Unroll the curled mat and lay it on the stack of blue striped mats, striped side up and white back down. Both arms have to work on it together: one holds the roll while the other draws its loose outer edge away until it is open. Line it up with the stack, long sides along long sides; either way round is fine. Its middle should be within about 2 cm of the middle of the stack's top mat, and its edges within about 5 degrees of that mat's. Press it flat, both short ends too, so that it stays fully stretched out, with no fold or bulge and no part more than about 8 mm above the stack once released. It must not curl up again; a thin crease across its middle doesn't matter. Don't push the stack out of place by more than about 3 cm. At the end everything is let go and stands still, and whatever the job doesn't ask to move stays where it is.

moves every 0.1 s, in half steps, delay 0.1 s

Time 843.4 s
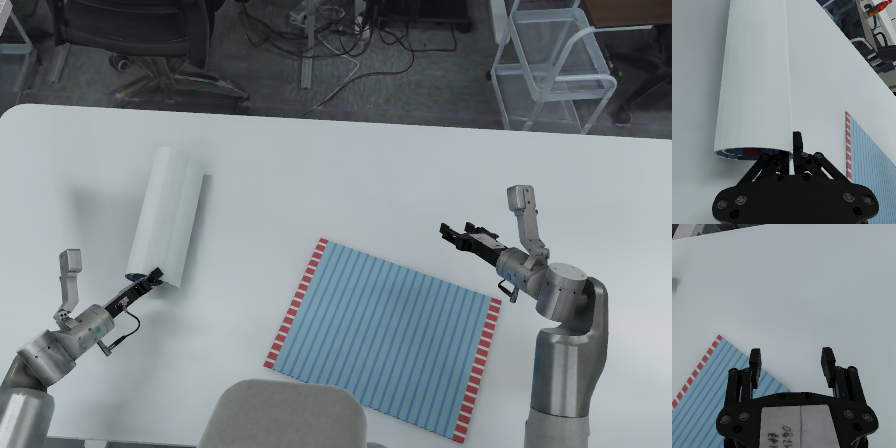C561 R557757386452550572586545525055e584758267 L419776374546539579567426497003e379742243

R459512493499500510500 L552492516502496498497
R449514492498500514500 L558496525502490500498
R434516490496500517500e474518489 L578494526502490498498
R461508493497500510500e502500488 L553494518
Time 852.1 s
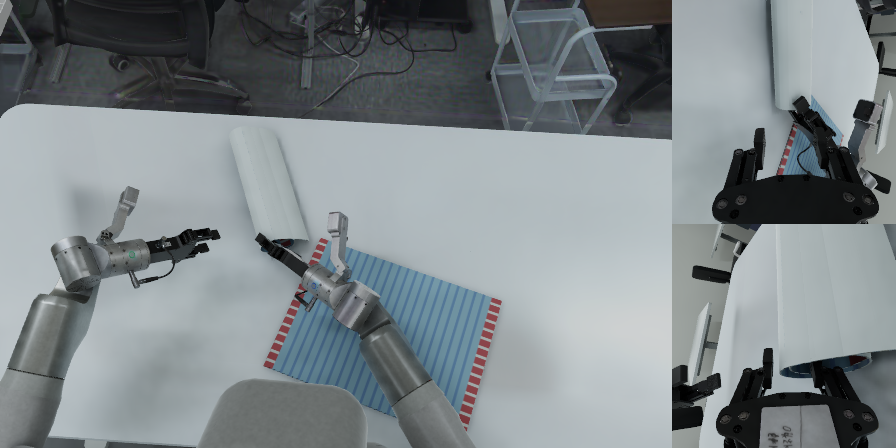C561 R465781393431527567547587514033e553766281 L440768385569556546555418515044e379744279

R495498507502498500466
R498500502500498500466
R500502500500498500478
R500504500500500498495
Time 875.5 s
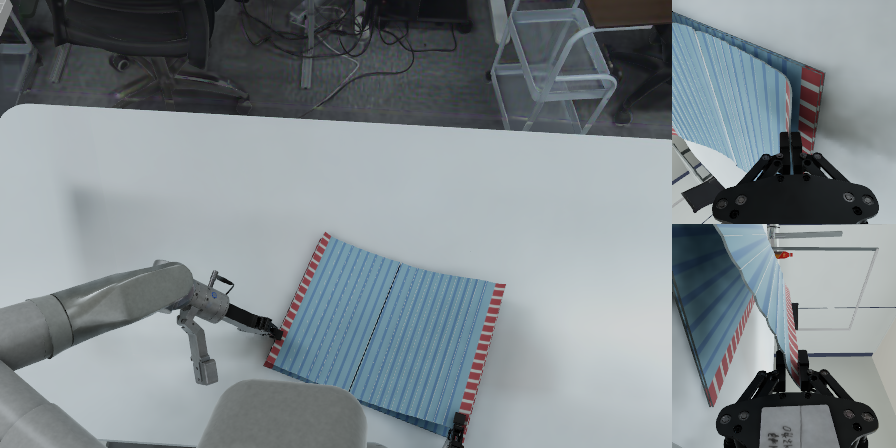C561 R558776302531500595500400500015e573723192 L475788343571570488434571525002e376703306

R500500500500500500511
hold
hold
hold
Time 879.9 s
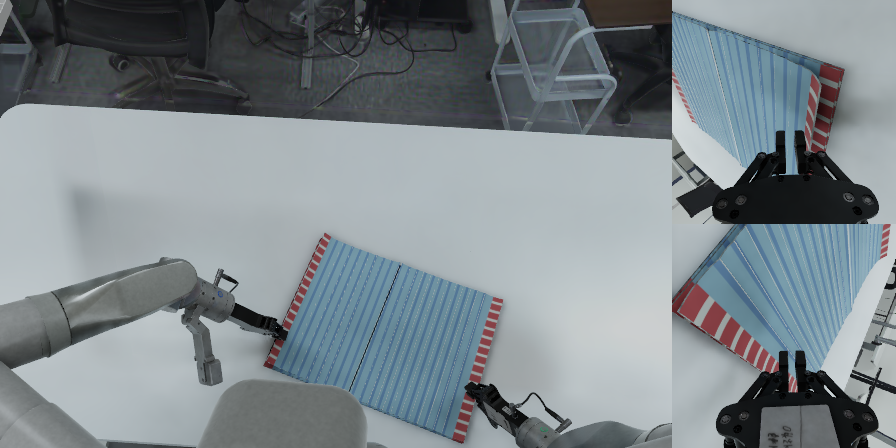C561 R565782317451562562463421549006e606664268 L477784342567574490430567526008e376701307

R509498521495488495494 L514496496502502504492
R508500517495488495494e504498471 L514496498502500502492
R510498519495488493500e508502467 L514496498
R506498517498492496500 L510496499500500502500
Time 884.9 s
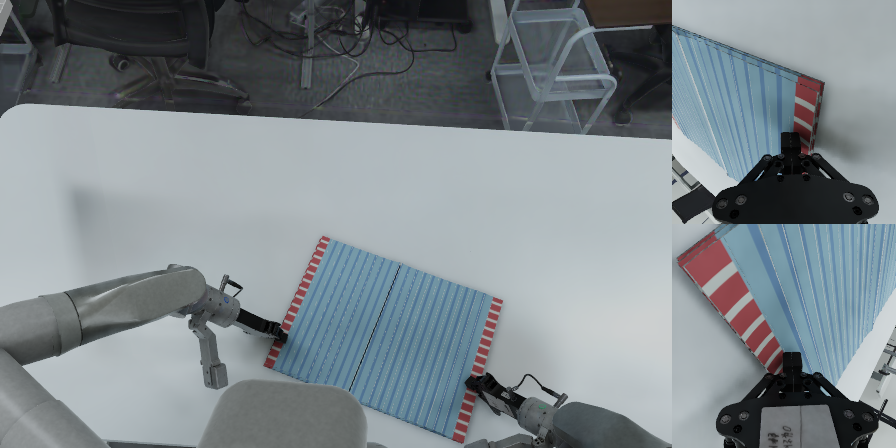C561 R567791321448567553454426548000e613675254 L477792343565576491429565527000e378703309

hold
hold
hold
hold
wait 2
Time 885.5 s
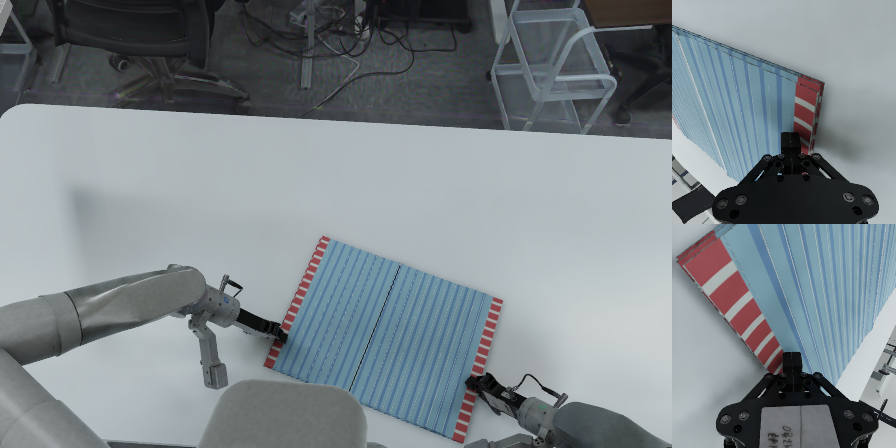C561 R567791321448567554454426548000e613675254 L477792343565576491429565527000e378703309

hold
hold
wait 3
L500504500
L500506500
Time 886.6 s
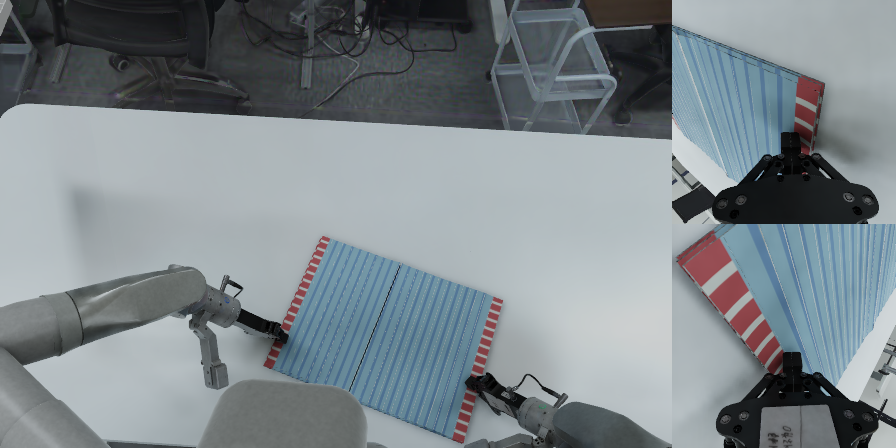C561 R567791321448567554454426548000e613675254 L477792343565575491429565527000e378703309

hold
hold
R500488500 L500488500
R500476500 L500476500
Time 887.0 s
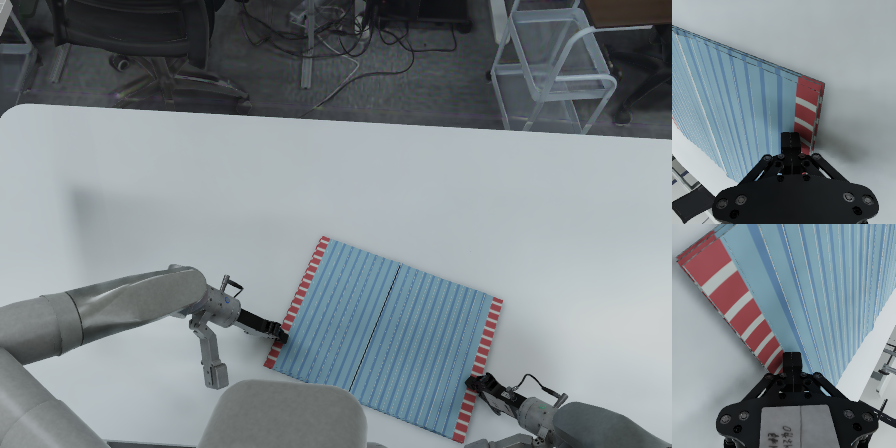C561 R567790321448567554454426548000e612673254 L477792343565576491428564527000e377703309

R510458499500498502514 L493456507500500498514
R520448496500498502508 L485444512502500498508
R537448493502500498518e477452475 L474442521502500498518
R545450490500500498512e477460465 L469444524502500500512
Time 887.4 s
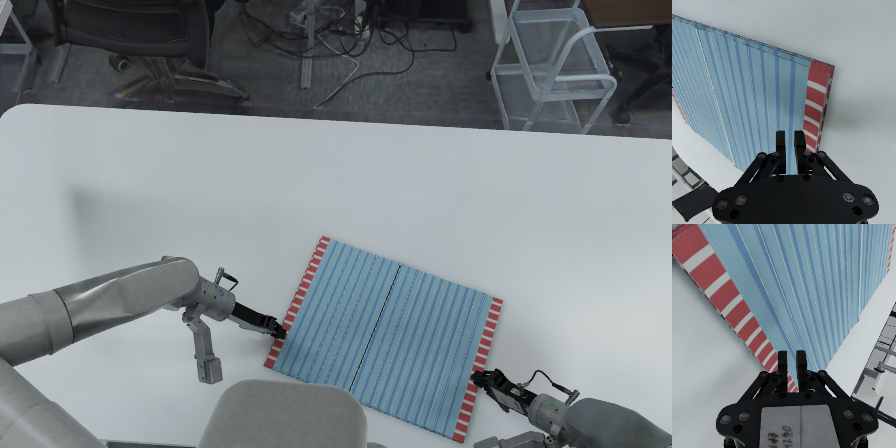C561 R570781320447566553454425548010e608666253 L474783344565575489429565527010e375700306

R550448494502500500522 L466446531502498500522
R556450495502500498515 L466446531502498500516
R545462492499500496517 L471456526502498500517
R536470495500500498509e493502444 L478466521502498500509
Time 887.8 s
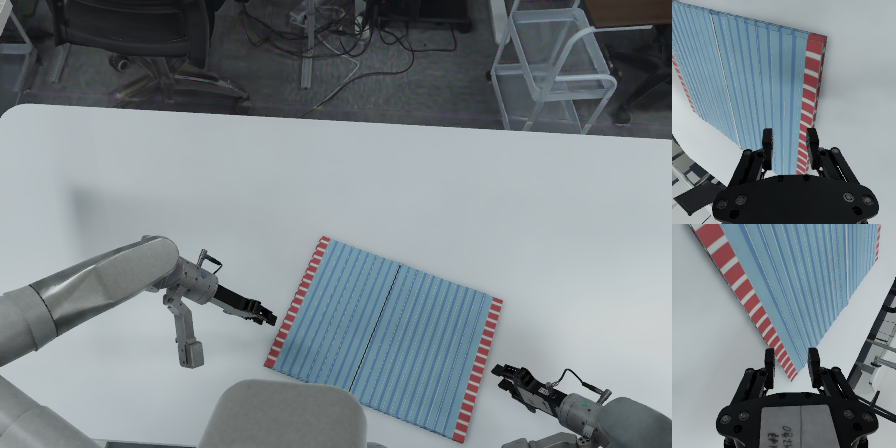C561 R579772318447566553454425548034e604659247 L468773348565576490429565527034e373697303

R518482502502500500506 L489482511502498498505
R507494505 L495492507
L499496504
R496502499
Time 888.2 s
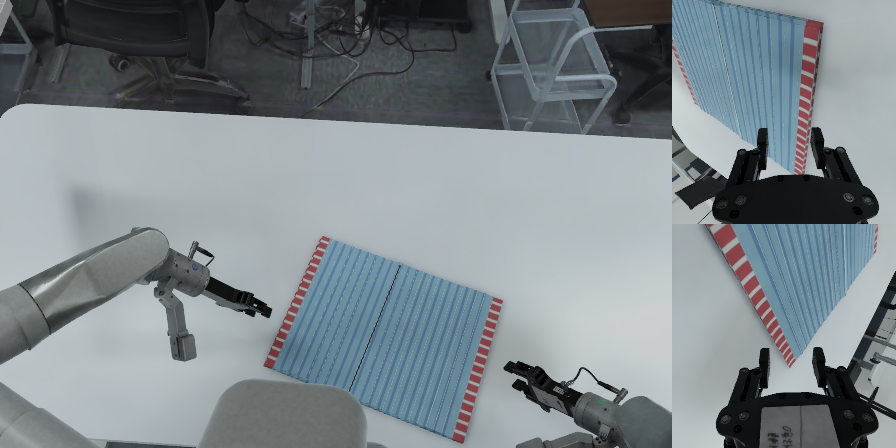C561 R582769318448566554454425548039e604659242 L466771350565575491429565527039e372696302

R496502501
R496502501
hold
hold
hold
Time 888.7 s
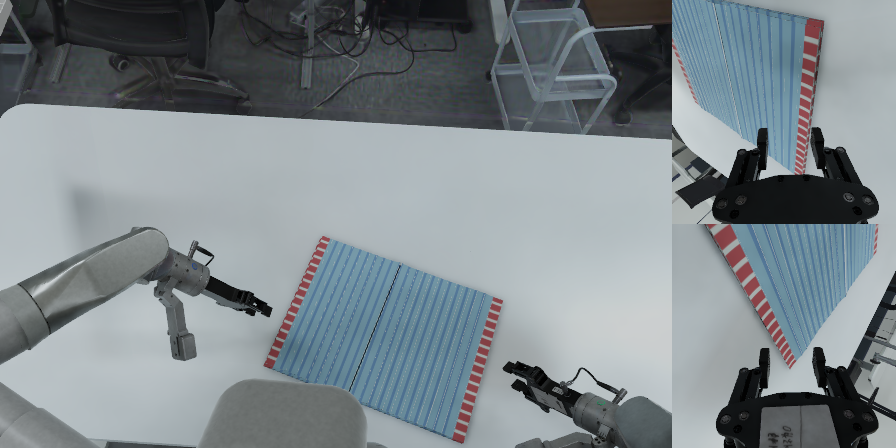C561 R582770318448566554454425548039e604660242 L466771350565575491429565527039e372696301

hold
hold
hold
hold
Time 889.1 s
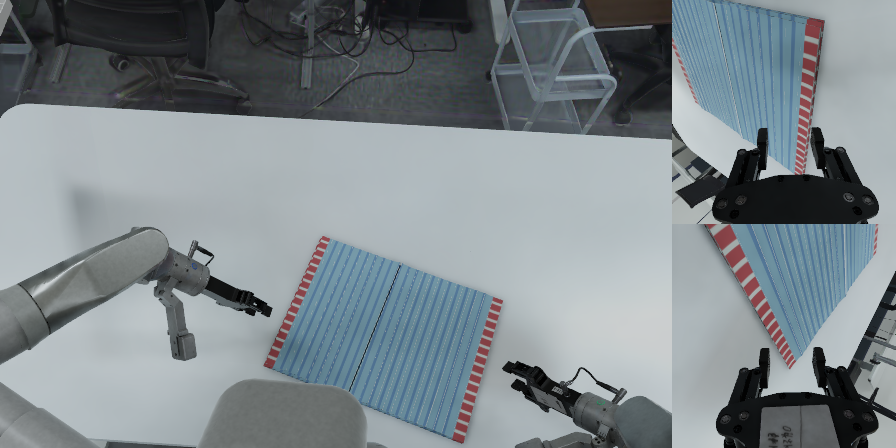C561 R582770318448566554454425548039e604660242 L466771350565575491429565527039e372696301

hold
hold
hold
hold
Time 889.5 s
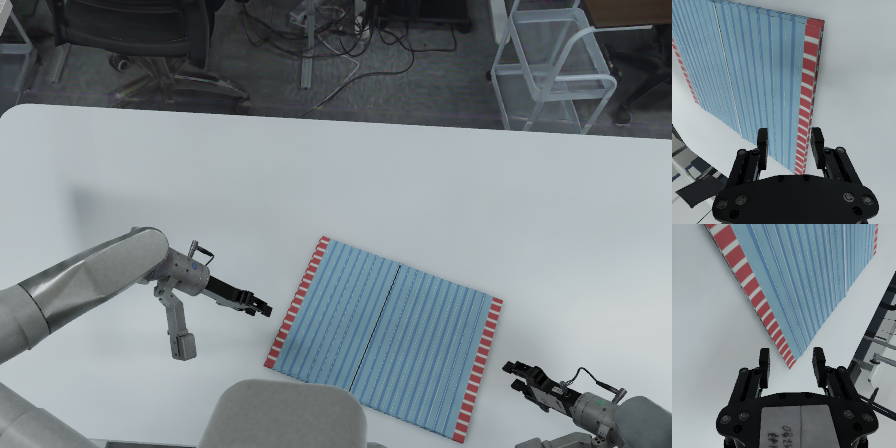C561 R582770318448566554454425548039e604660242 L466771350565575491429565527039e372696301

hold
hold
hold
hold
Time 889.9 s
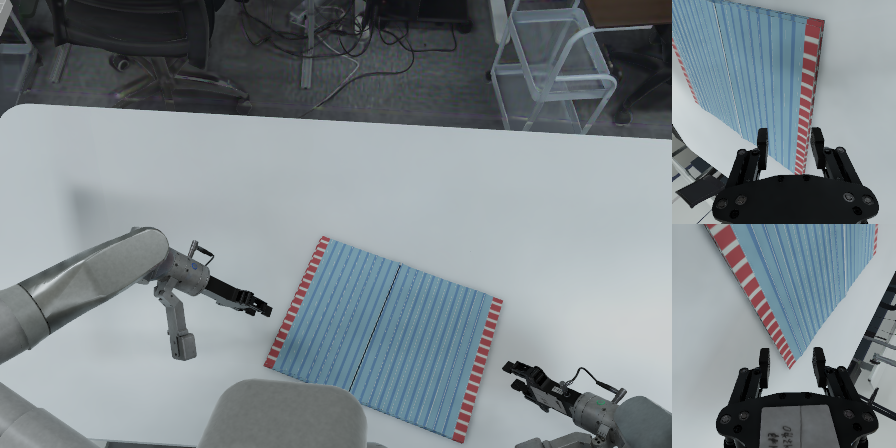C561 R582770318448566554454425548039e604660242 L466771350565575491429565527039e372696301

done
